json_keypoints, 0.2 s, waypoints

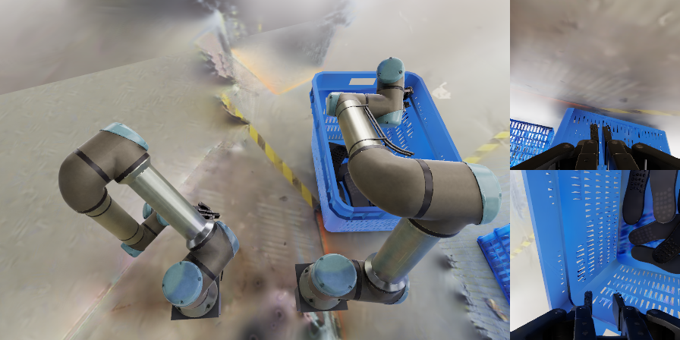R 608 -563 652, 34 -47 -81, 5 88 -48, 25. L 358 175 227, 11 -83 -55, 96 24 -16, 7. Camera -154 12 1458, 52 -2 -85, -5 -100 -1
{"right": {"points": [567.3, -506.5, 749.8, 607.4, -582.1, 662.8, 609.6, -543.0, 641.3]}, "left": {"points": [344.3, 275.0, 292.7, 370.5, 178.6, 224.9, 345.0, 172.3, 229.2]}}

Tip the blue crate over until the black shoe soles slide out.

{"right": {"points": [568.7, -505.7, 742.7, 607.3, -580.9, 654.7, 609.1, -542.2, 633.5]}, "left": {"points": [344.3, 275.1, 292.4, 370.8, 178.6, 224.9, 344.7, 172.3, 229.2]}}
